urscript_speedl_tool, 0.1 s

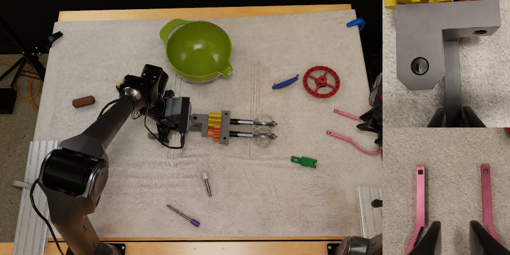R 383 906 362, -44 88 19, 41 1 91, 20. L -93 949 382, 42 91 -4, -9 0 -100, 12. Camera 968, -6 93 37, 100 7 0

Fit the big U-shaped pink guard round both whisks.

speedl(in_tool([0.000, 0.000, 0.000, 0.00, 0.00, 0.00]), a=5) # right
rq_move(203) # right
speedl(in_tool([0.000, 0.000, 0.000, 0.00, 0.00, 0.00]), a=5) # left
rq_move(255) # left
